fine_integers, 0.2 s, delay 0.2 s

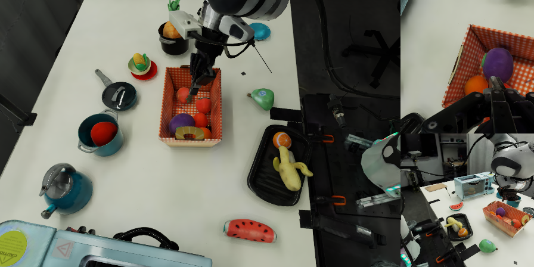R 592 -108 186, 27 47 -84, 38 -85 -35, 0. Camera 551 312 748, 2 -46 -89, -100 -8 2
59217,-10815,18641,-26224,-4489,-4954,29

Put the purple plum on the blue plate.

61155,-11558,11771,-26577,-3082,-4773,6791
